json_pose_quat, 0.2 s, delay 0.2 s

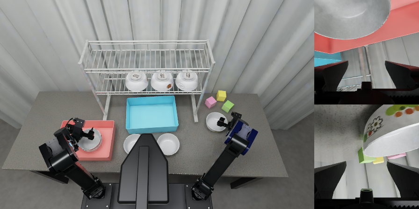R 432 -507 88, 77 -17 -61, 33 93 16, 84. L 352 394 168, 84 -10 -54, 23 96 18, 83. Camera -119 -47 1142, 55 1 -84, 1 -100 -1
{"right": {"position": [0.432, -0.507, 0.088], "rotation": [0.442, 0.186, 0.877, -0.002], "gripper": 0.084}, "left": {"position": [0.352, 0.394, 0.168], "rotation": [0.479, 0.146, 0.865, 0.021], "gripper": 0.083}}

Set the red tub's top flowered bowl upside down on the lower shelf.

{"right": {"gripper": 0.083}, "left": {"position": [0.331, 0.427, 0.139], "rotation": [0.456, 0.057, 0.888, -0.035], "gripper": 0.084}}
